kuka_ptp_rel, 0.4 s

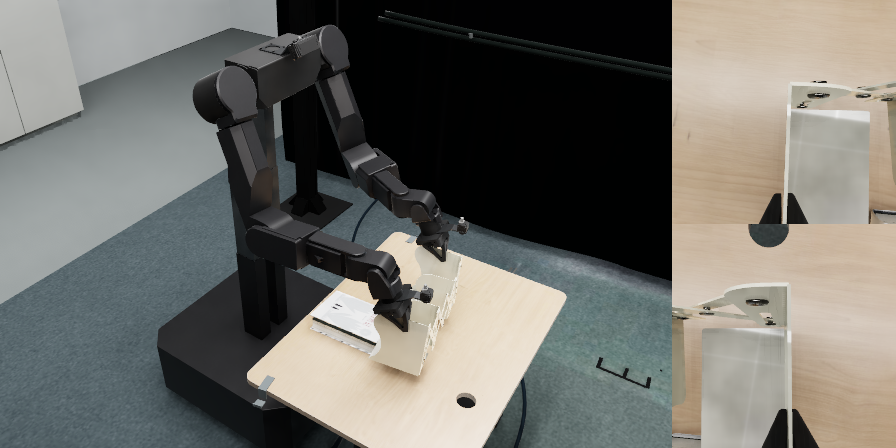R joints -29 8 4 -66 -8 10 70, 669 -227 195, 41 6 -91, 17 -98 2, 1. L joints 26 2 -34 73 7 42 -74, 617 73 195, 41 8 -91, 16 -99 -2, 2. Torso joints 60. Base. Camera 1179 -1234 1259, -48 67 -56, 82 58 0

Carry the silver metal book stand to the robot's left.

R: PTP_REL {A1 -0.03, A2 0.35, A3 -0.95, A4 -2.42, A5 -0.87, A6 -0.17, A7 0.54}
R: GRIP(0.0)
L: PTP_REL {A1 1.16, A2 -0.78, A3 -1.44, A4 2.12, A5 0.43, A6 1.24, A7 -0.51}
L: GRIP(0.0)
